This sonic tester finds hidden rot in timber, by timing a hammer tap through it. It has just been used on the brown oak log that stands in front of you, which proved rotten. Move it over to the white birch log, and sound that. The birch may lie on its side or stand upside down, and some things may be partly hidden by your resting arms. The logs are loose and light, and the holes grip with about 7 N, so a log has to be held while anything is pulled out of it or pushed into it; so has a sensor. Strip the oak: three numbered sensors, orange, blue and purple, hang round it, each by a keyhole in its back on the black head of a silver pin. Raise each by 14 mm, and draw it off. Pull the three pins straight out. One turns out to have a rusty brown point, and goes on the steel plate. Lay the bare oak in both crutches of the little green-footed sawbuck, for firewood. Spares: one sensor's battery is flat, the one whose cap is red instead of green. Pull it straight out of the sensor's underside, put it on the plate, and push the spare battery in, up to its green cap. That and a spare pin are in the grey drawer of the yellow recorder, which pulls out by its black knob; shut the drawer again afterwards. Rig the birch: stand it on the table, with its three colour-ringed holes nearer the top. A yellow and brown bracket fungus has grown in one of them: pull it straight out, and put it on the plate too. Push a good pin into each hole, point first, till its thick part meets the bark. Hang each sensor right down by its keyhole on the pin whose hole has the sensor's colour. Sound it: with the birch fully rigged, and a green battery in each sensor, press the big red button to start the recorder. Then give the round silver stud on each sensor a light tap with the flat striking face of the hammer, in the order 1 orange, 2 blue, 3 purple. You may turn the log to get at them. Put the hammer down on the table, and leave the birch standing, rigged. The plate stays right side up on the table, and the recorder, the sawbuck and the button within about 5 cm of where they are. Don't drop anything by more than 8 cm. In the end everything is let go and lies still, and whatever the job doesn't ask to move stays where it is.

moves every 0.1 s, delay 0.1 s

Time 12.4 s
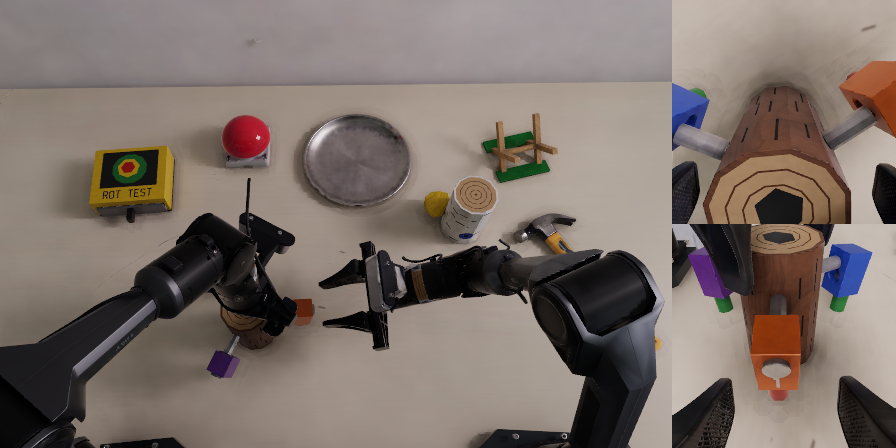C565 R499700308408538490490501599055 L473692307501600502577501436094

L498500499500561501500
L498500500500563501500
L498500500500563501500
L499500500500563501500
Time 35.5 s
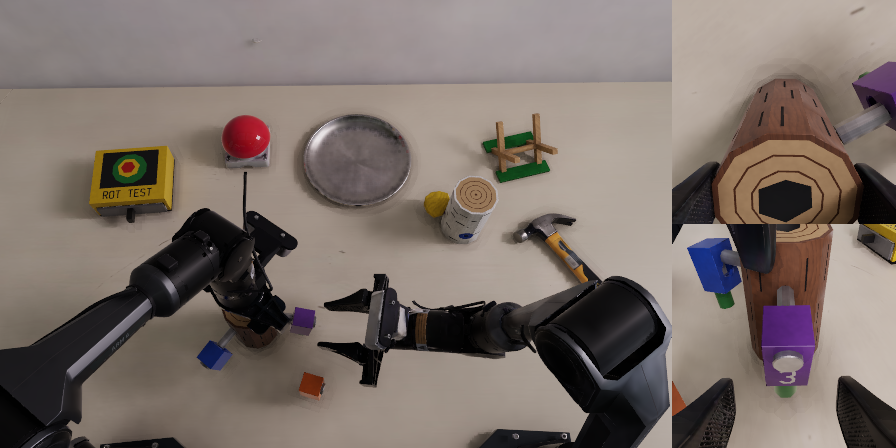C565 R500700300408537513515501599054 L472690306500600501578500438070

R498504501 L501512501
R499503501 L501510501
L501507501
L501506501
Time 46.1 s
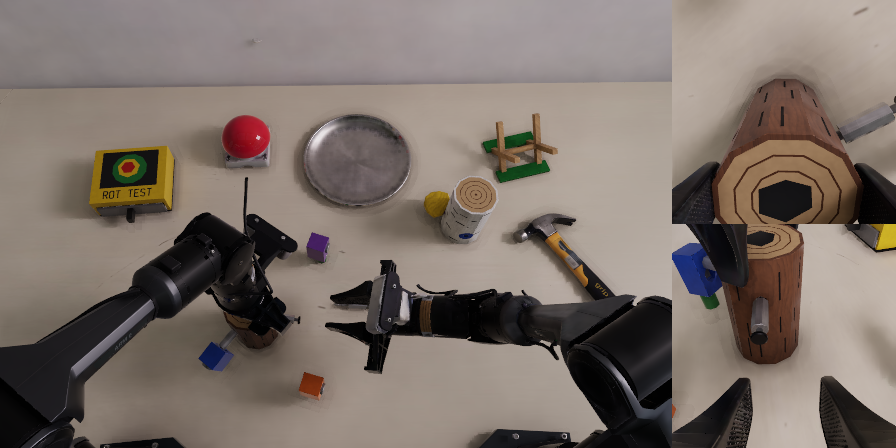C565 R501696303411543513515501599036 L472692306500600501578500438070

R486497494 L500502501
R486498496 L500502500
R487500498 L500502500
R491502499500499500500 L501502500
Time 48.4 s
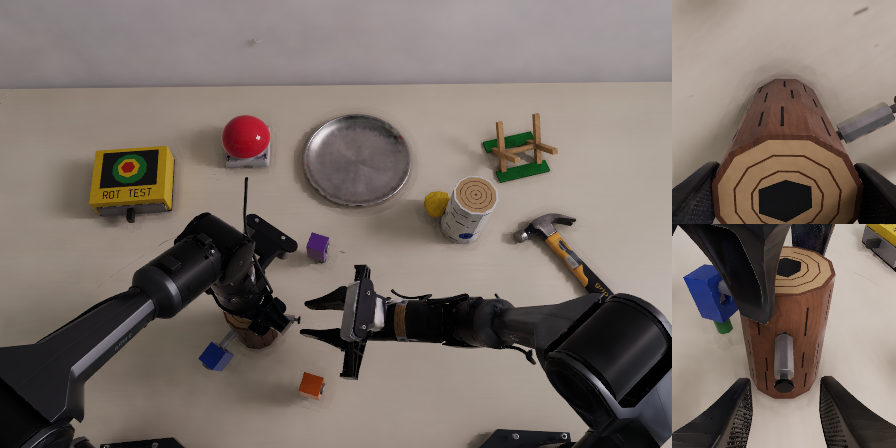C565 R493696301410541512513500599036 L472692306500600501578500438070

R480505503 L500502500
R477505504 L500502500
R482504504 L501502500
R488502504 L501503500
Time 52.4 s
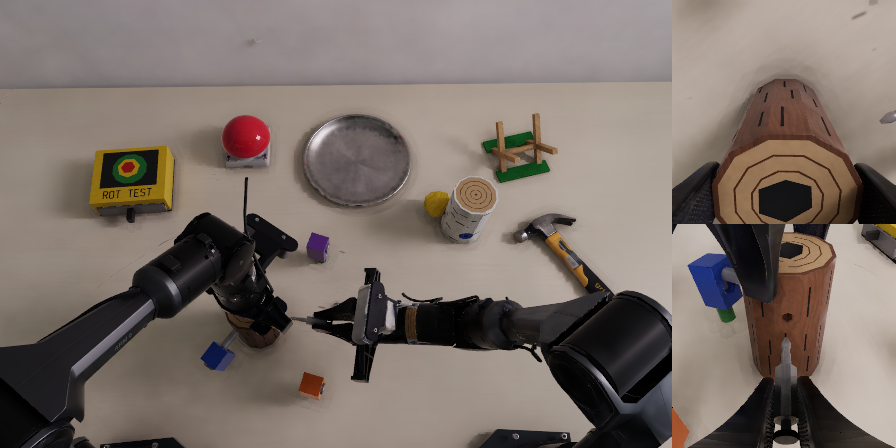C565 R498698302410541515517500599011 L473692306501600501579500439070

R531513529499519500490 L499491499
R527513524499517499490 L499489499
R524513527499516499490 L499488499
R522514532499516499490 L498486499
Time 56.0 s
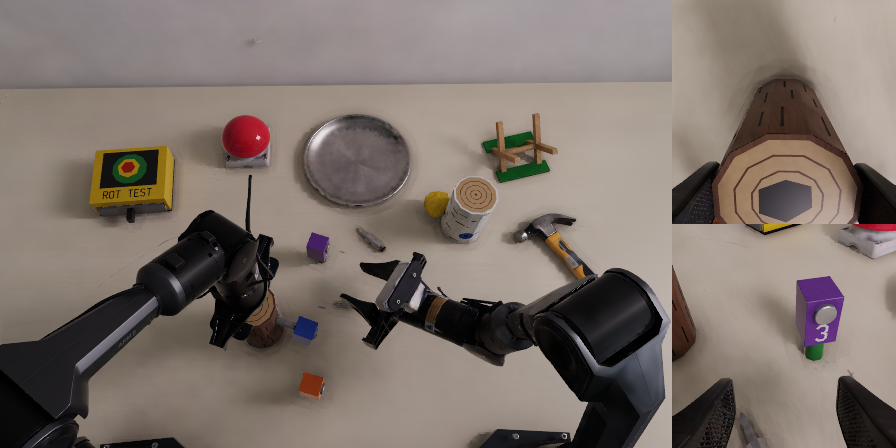C565 R510704317421541545550501587054 L474692304499600499534501594070

R491493469501494501500 L497503499
R493493469501494501500 L498503500
R495492466501493501500 L498503500
R495491462501492501500 L498503500
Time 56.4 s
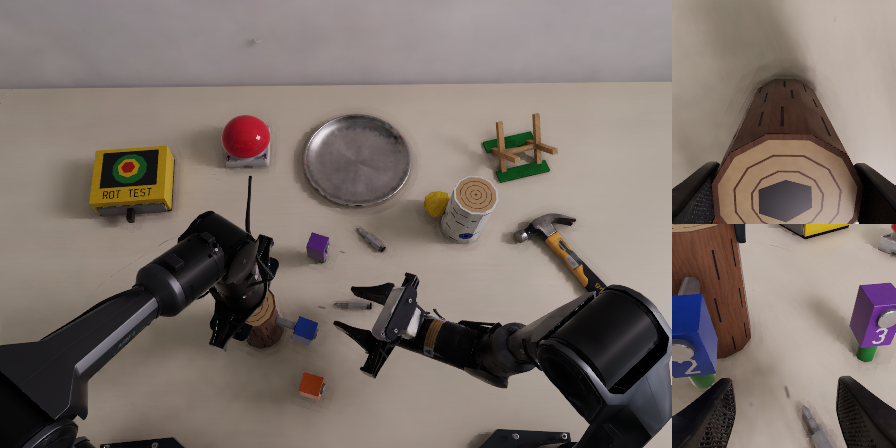C565 R507702305417540539543501590054 L474692304499600499534501594070

R496493470501493501500 L498503500
R493495476500495501500 L498503500
R490496480500495501500 L498503500
R491497484500496501500 L498503500
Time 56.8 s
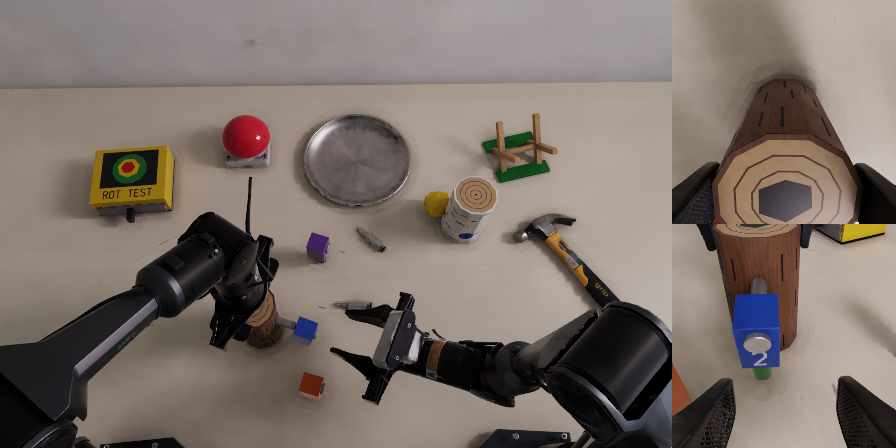C565 R505700296414539533536501593054 L474692304499600500534501594070

R491499492 L498503500
R490500498 L498503500
R490501501 L498503500
R490503503 L498503500
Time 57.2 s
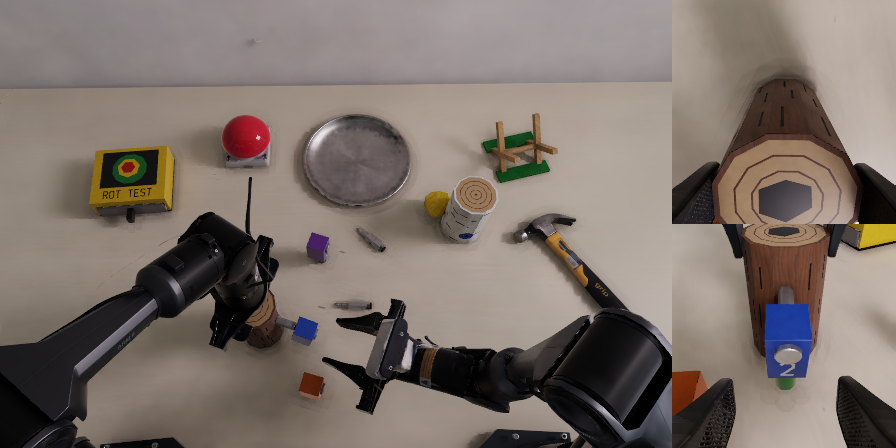C565 R502699294413538531533500594054 L474692304499600500534501594070

R491505503 L498503500
R494504502 L498503500
R494505501 L498503500
R494506501 L498503500
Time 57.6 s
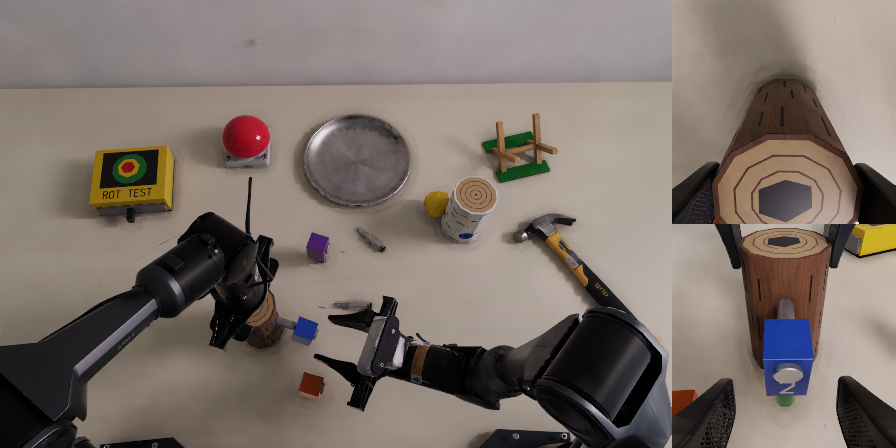C565 R499699295412537531533500594054 L474692304499600500534501594070

R496506501 L498503500
R498506500 L498503500
R500507499 L498503500
R500506499 L498503500
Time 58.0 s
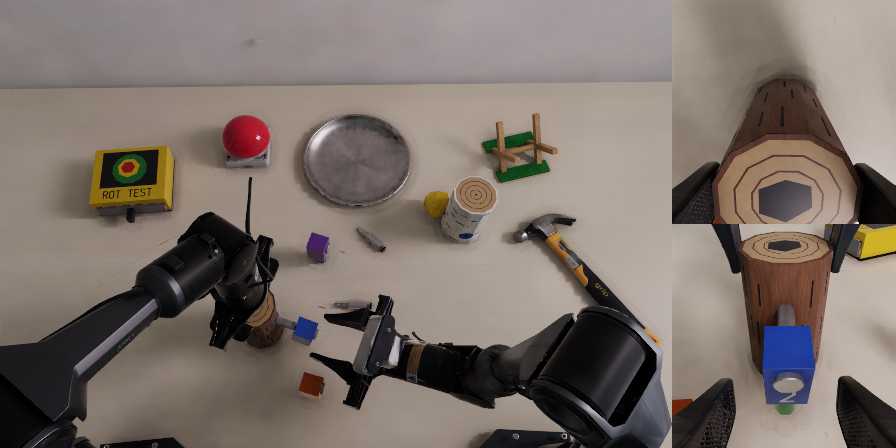C565 R498699296412537531533500594054 L474692304499600500534501594070

R500506499 L498503500
R500506499 L498503500
R500505500 L498503500
R500503500 L498503500
L498503500
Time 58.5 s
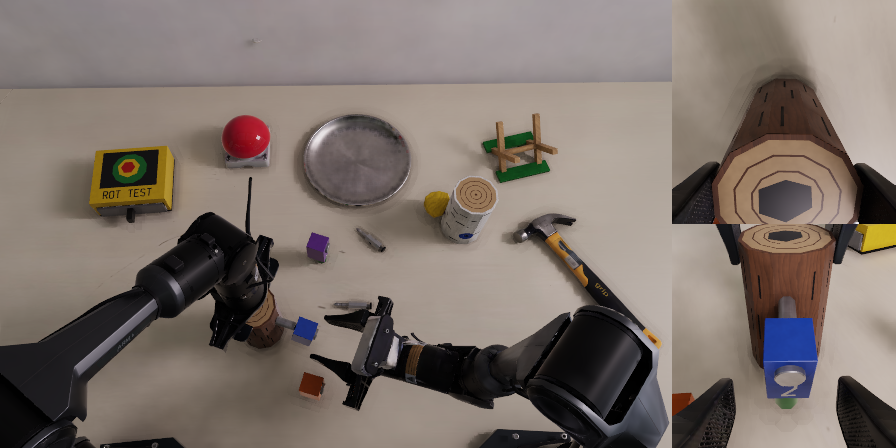C565 R498700296413538531533500594054 L474692304499600500534501594070

L498503500
L498503500
L498503500
L498503500
R494501503 L498503500
R488502505 L498503500
R483503508500499500500 L498503500
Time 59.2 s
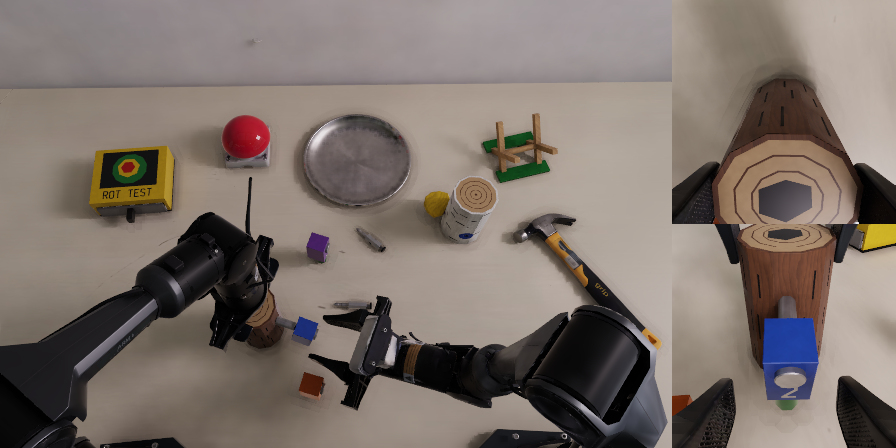C565 R497701296413539531533500594054 L474692304499600500534501594070

R482504508 L498503500
R486503506 L498503500
R491502503 L498503500
R494502503500499500500 L498503500
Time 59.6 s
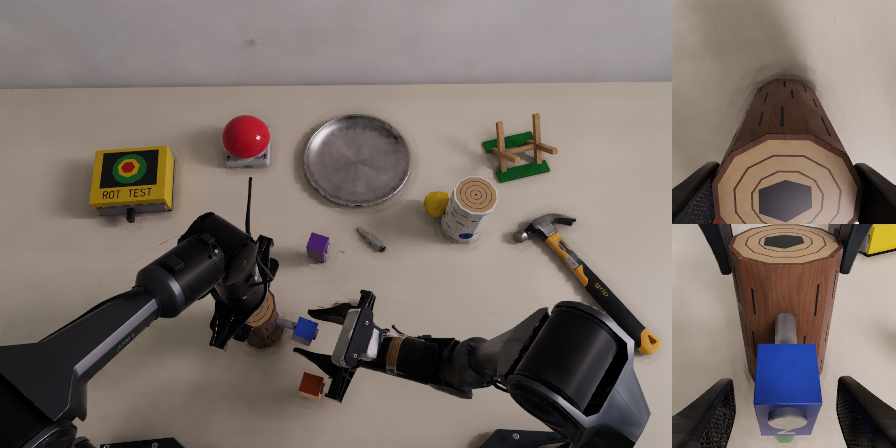C565 R491702298413539530533500595054 L474692304499600500534501594070

R497501502 L498503500
L498503500
R499500499500499500464 L498503500
R499500499500499500464 L498503500
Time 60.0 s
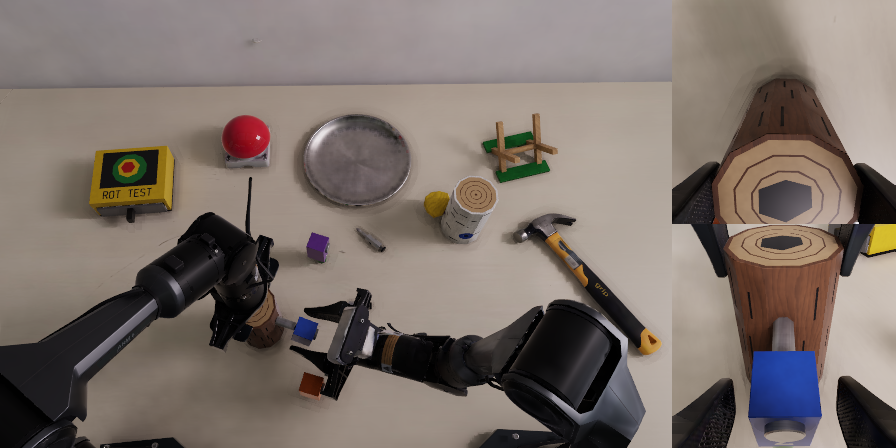C565 R491702299413539530533501594040 L474692304499600500534501594070

R500500499500499500478 L498503500
R500500499501500500491 L498503500
R500500499501500500491 L498503500
R500500500500500500491 L498503500
R500499500499500497490 L498503500
R500499500499500495490 L498503500
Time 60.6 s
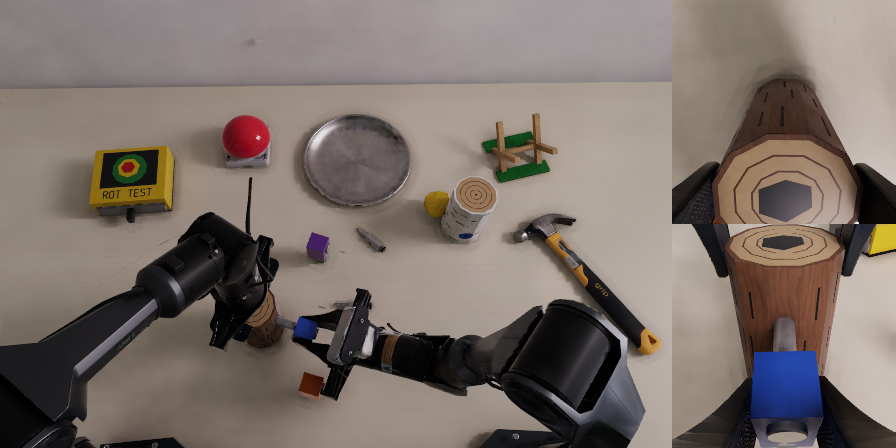C565 R491703299413539530532501595028 L474692304499600500534501594070

R501498500498500491490 L498503500
R502497500497501489490 L498503500
R502492500498501491490 L498503500
R502488499498501493490 L498503500
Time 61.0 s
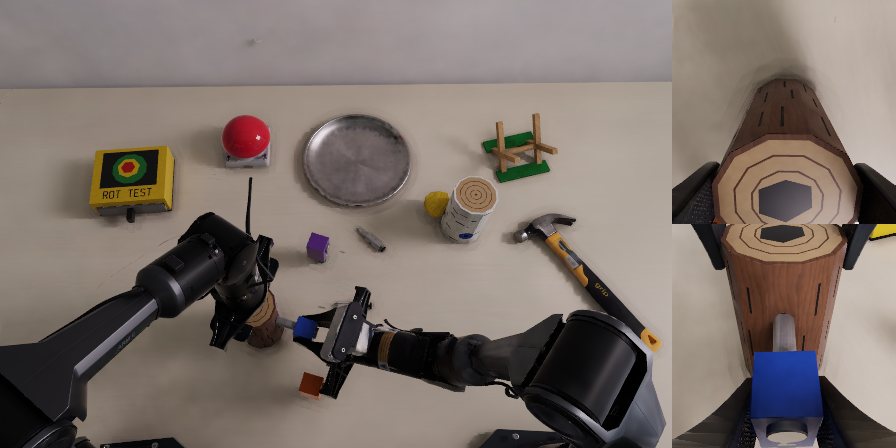C565 R491702299418549529533499595028 L474692304499600500534500594070

R501486499499500497490 L498503500
R500485500 L498503500
R499488500 L498503500
R499491500 L498503500
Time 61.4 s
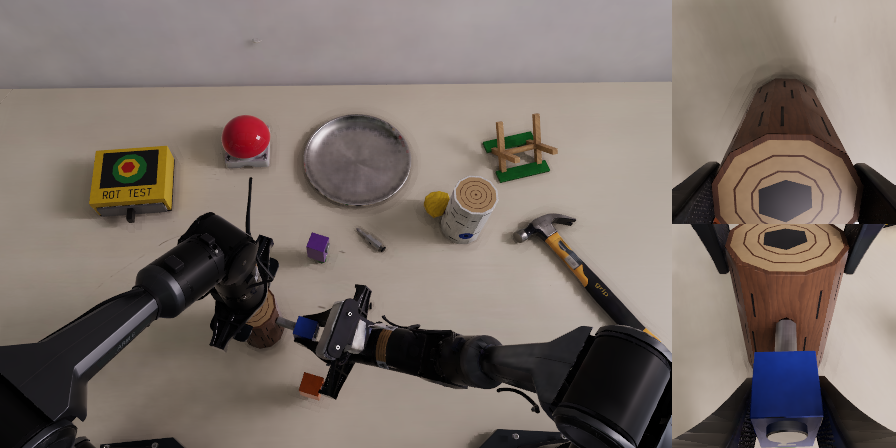C565 R492700298420553528532499595028 L474692304499600500534500594070

R499492501 L498503500
R499492501 L498503500
R499492501 L498503500
R499492501 L498503500
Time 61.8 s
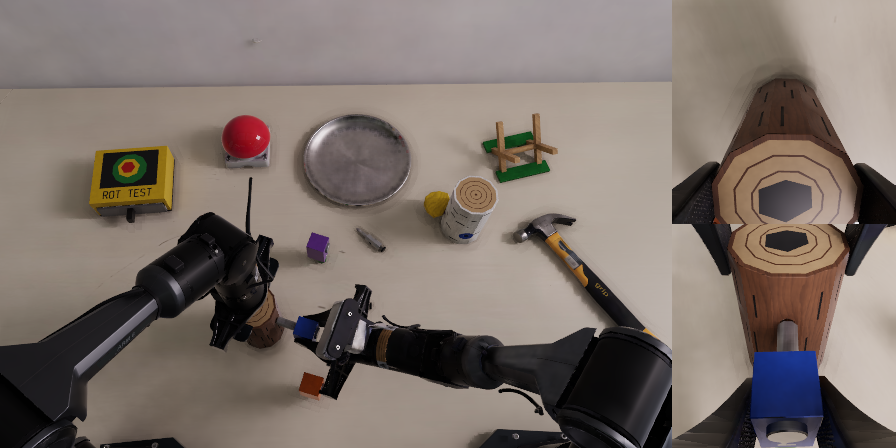C565 R492700298420553528532499595028 L474692304499600500534500594070

R499494501 L498503500
R499497501 L498503500
R499498501 L498503500
L498503500
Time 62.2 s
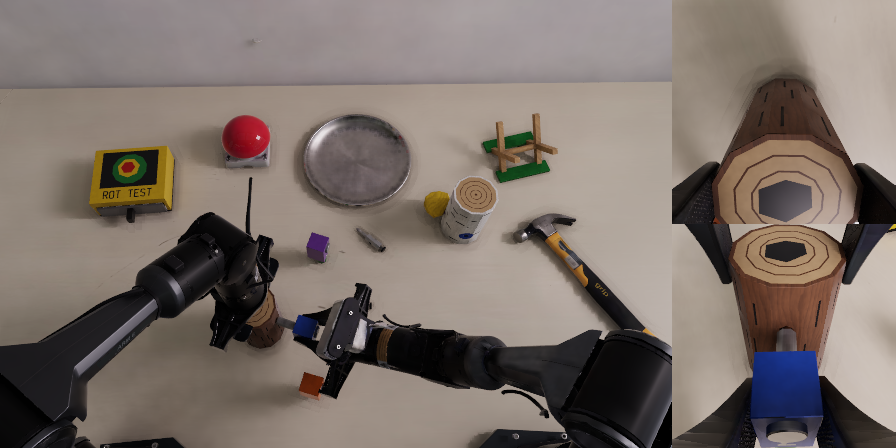C565 R491698299419551528532499595028 L474692304499600500534500594070

L498503500
L498503500
L498503500
R503500499 L498503500
R506500498 L498503500
R513500495 L498503500
R519502493 L498503500
R522490491502500502490 L498503500
R521478489505500506490 L498503500
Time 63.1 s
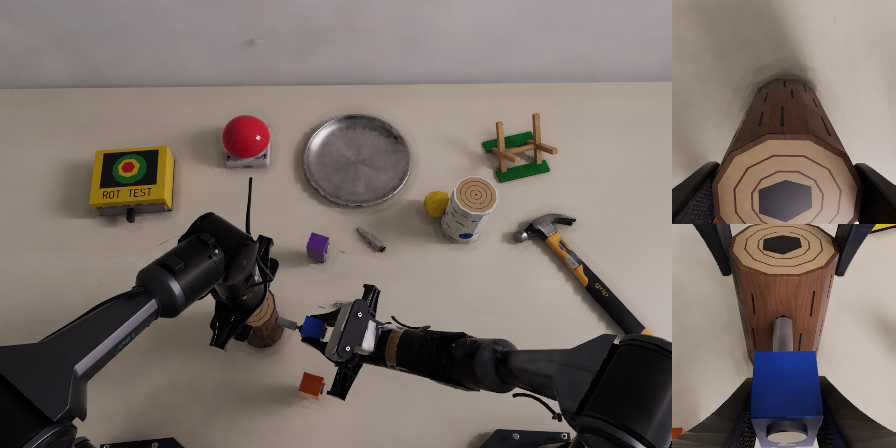C565 R496697297419552529533498594028 L474692304499600500534500594070

R519458488508500511490 L498503500
R517445488511500514490 L498503500
R519438486513500516490 L498503500
R522438482514500516490 L498503500
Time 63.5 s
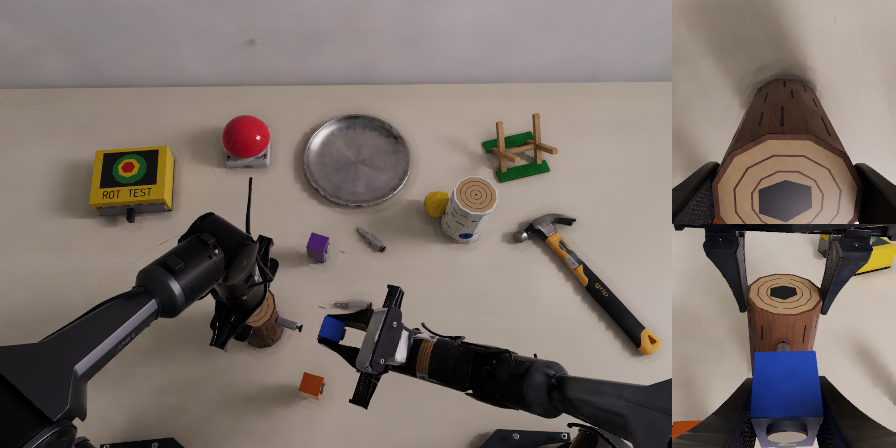C565 R502680294413536534534492594028 L474692304499600500534500594070

R526442479514500517490 L498503500
R528445477514500517490 L498503500
R531450475514500517490 L498503500
R532453473515500517490 L498503500
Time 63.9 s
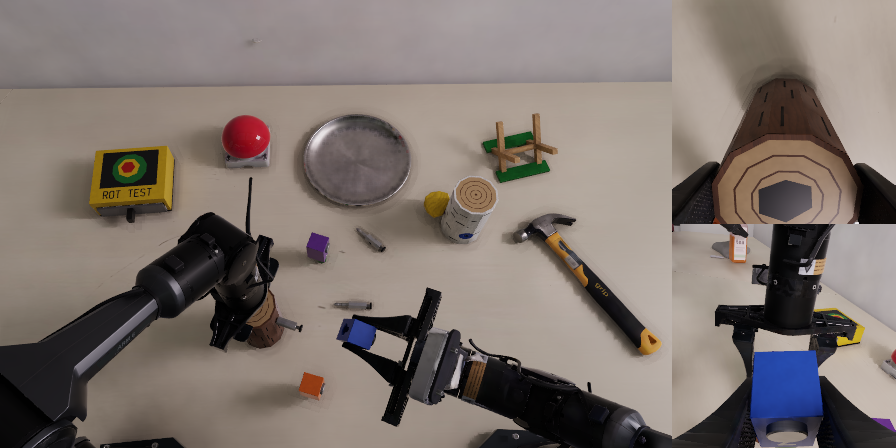C565 R511659288408511539537483591028 L474692304499600500534500594070

R533459472514501517490 L498503500
R533464473514501516490 L498503500
R525472493510506510490 L498503500
R515480513506510504490 L498503500
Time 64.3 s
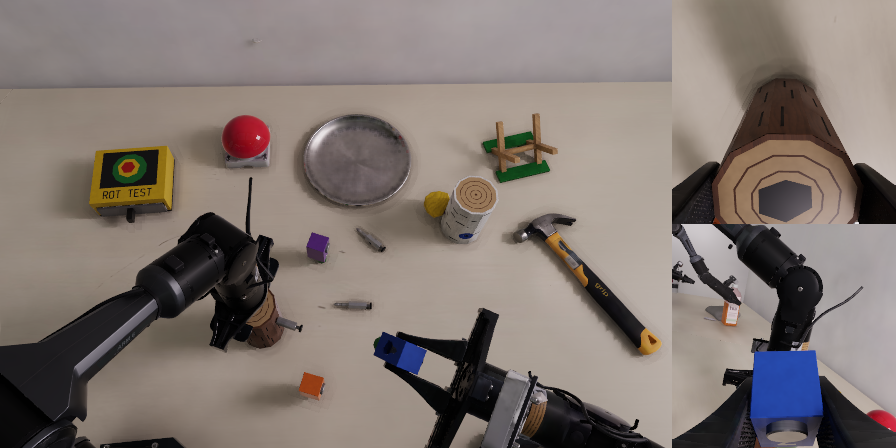C565 R521643279409485539542475587028 L474692304499600500534500594070

R505491532502514497490 L498503500
R500494542499516493490 L498503500
R496498544497515492490 L498503500
R495504546495514490490 L498503500
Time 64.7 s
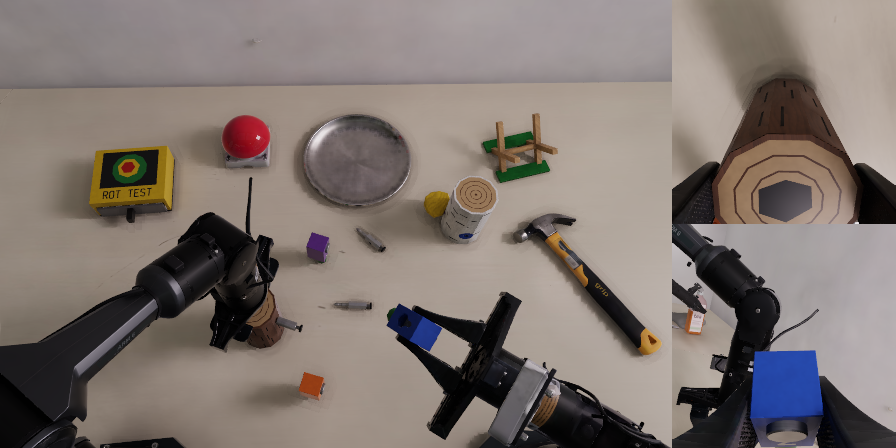C565 R522639288415486550552472580028 L474692304499600500534500594070

R495507547494514489490 L498503500
R495508544494513489490 L498503500
R494511544493512488490 L498503500
R494514545492512488490 L498503500
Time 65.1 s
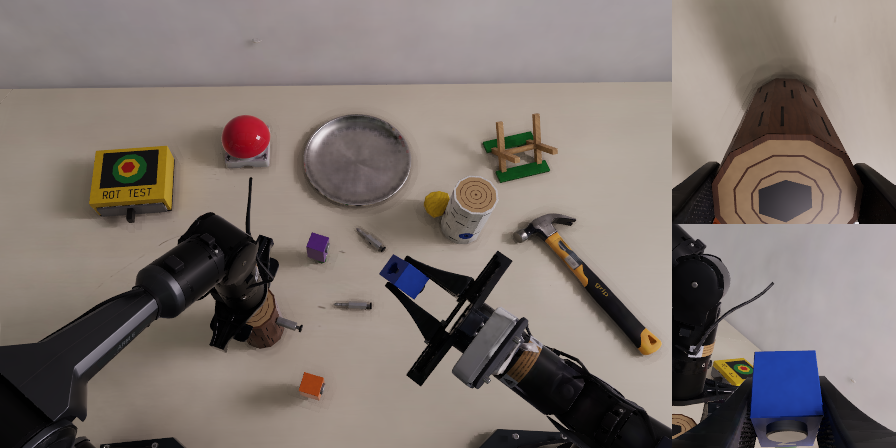C565 R520639304423499564561469573028 L474692304499600500534500594070

R494515542493511488490 L498503500
R493518541492509488490 L498503500
R493521542491509487490 L498503500
R492522540490508488490 L498503500
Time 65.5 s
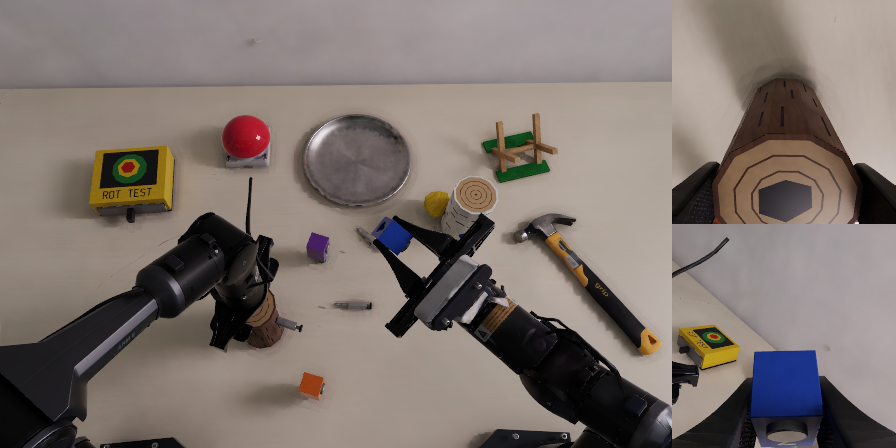C565 R518644318432514572565466569028 L474692304499600500534500594070

R492526539490507487490 L498503500
R493528539489506487490 L498503500
R493531539488506487490 L498503500
R495524526491504491490 L498503500
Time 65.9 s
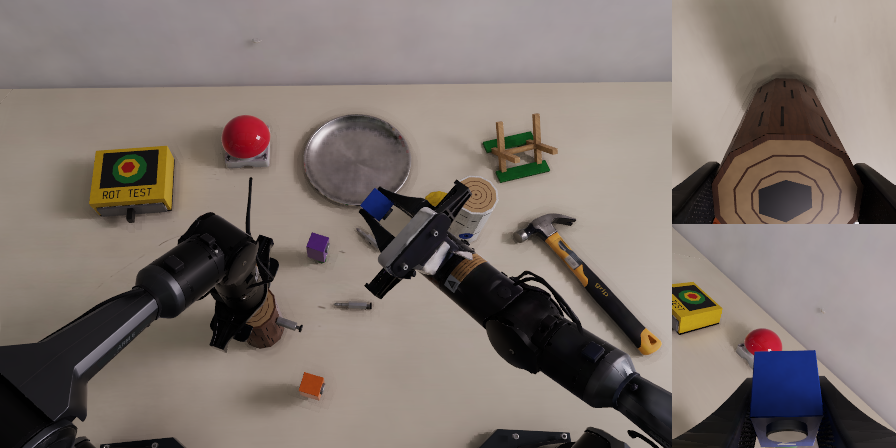C565 R515650329439529574565464567028 L474692304499600500534500594070

R491525523491502492490 L498503500
R487528524489500492490 L498503500
R483533529487499491490 L498503500
R488526520490499493490 L498503500
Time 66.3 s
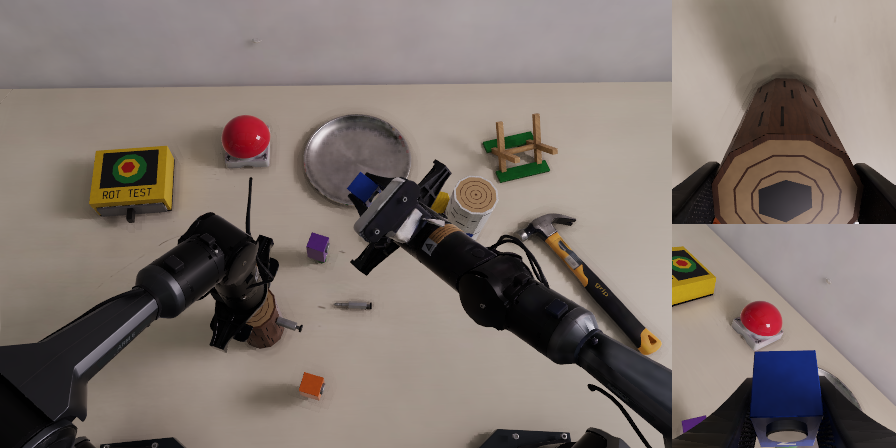C565 R511658339444543571562466570028 L474692304499600500534500594070

R488528518490498494490 L498503500
R486531520490497494490 L498503500
R482536524488495493490 L498503500
R487529517490496495490 L497503500
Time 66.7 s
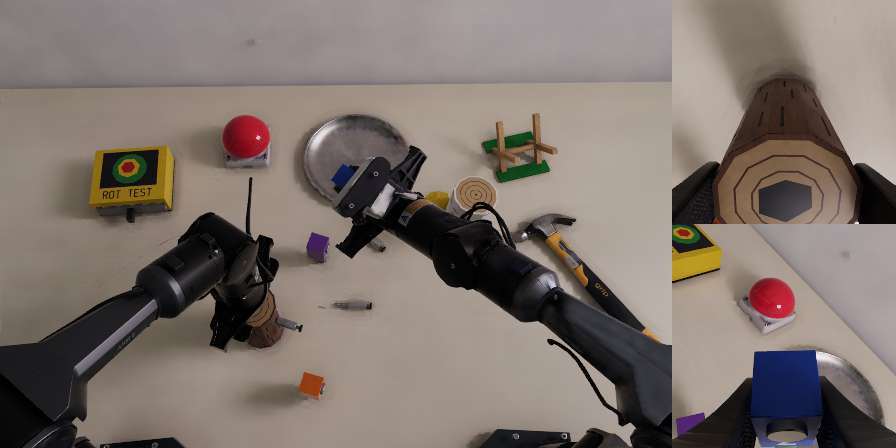C565 R507666345446554564558469575028 L474692304499600500534500594070

R485530514490495497490 L498503500
R482532516489494498490 L498503500
R478537519488492497490 L498503500
R484529512490494498490 L498503500
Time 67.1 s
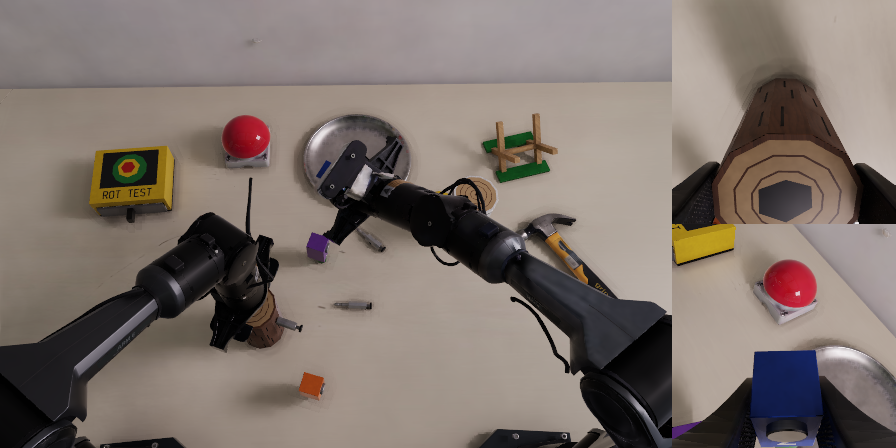C565 R501675351444562555552475582028 L474692304499600500534500594070

R483529511491493500490 L498503500
R480531512491491502490 L498503500
R475535516490489502490 L498503500
R482528510492492502490 L498503500
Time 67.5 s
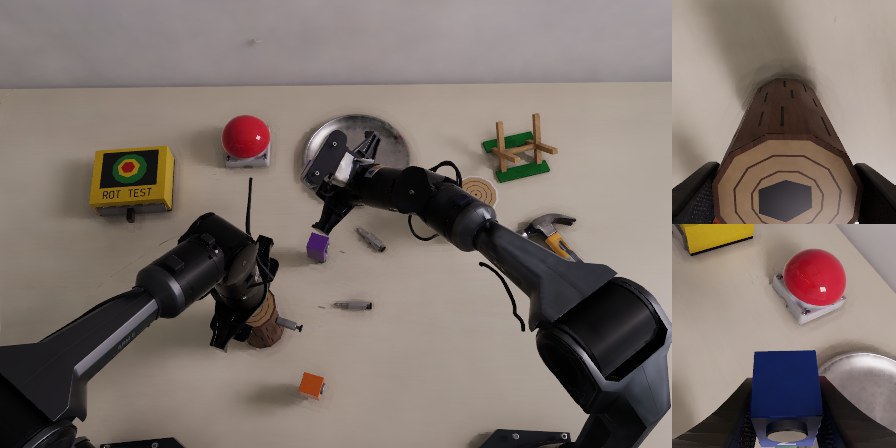C565 R494683356439566544545483588028 L474692304499600500534500594070

R481527509493490504490 L498503500
R478528511493488506490 L498503500
R475529512493487507490 L498503500
R474532512494486510490 L498503500
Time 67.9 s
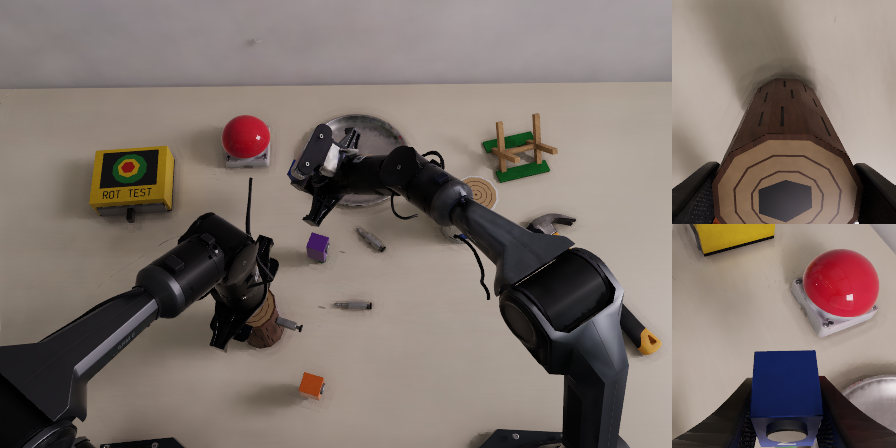C565 R488691361432565534537491593028 L474692304499600500534500594070

R474530512495485512490 L498503500
R479524509497488512490 L498503500
R484522506498490511490 L498503500
R488519503499492509490 L498503500
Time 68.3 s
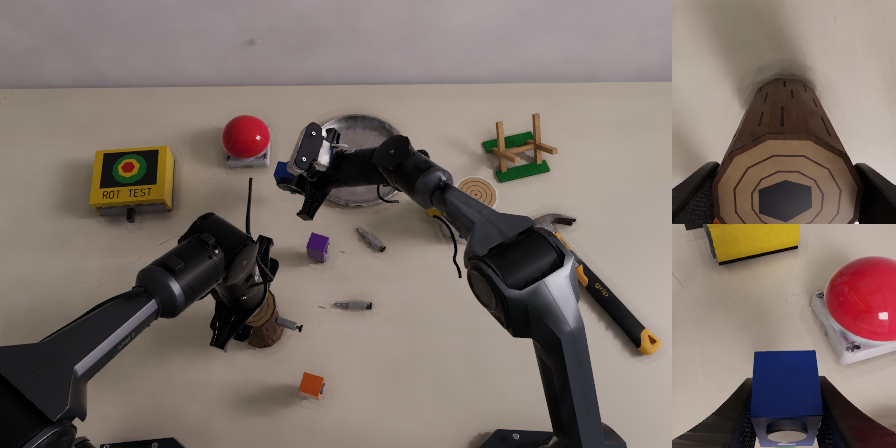C565 R481699365422558523526497596028 L474692304499600500534500594070

R490517502499493508490 L498503500
R493517499499495505490 L498503500
R496515498498497504490 L498503500
R497513497498498503490 L498503500
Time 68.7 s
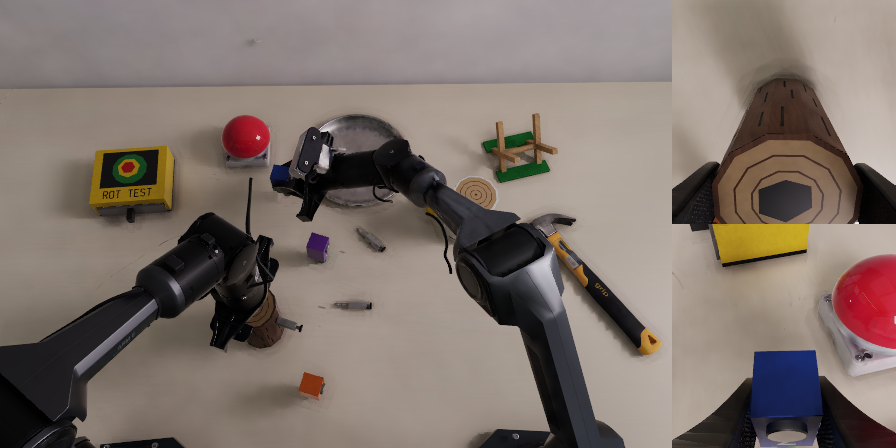C565 R479706366418553519521498598028 L474692304499600500534500594070

R497511497498498502490 L497503500
R498508497 L498503500
R498508496 L498503500
R498510496 L498503500
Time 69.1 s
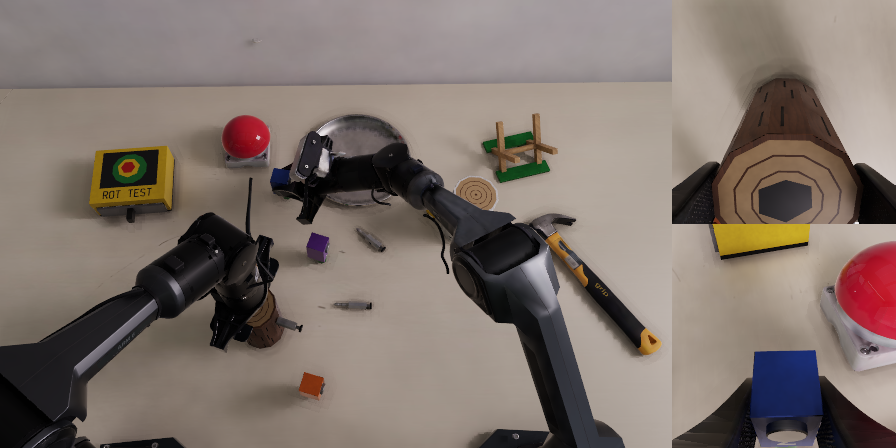C565 R479708366417553519521498598028 L474692304499600500534500594070

R498510496 L498503500
R499508496 L498503500
R499506496 L498503500
R499506496 L498503500
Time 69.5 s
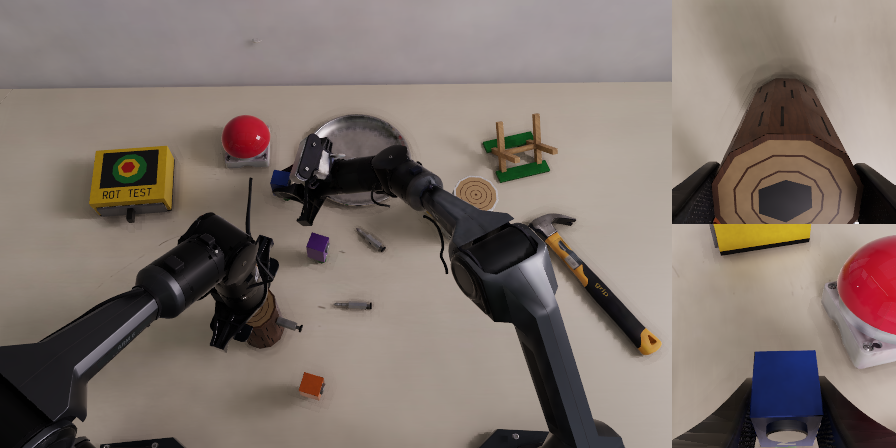C565 R478709366417553519521498598028 L474692304499600500534500594070

R499506496 L497503500
R499505496498499502523 L498503500
R499505496498499502523 L498503500
R499506496498499501515 L498503500
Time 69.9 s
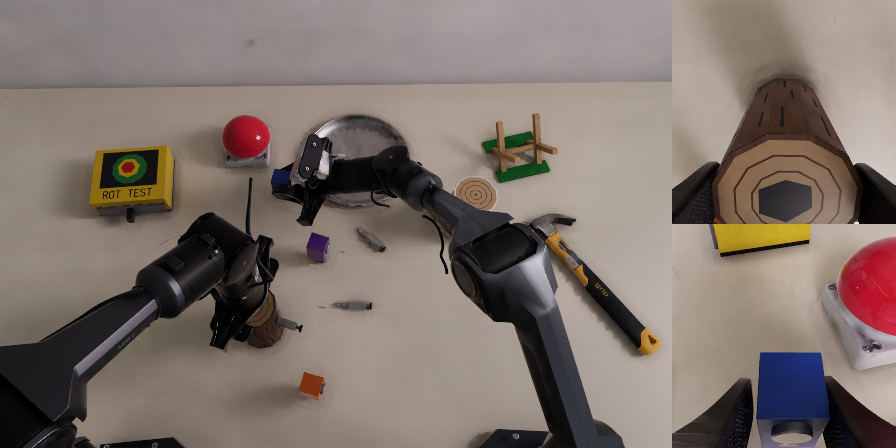C565 R478709366416552519521498598048 L474692304499600500534500594070

R500505496 L498503500
R500504497 L498503500
R500502498 L498503500
L498503500
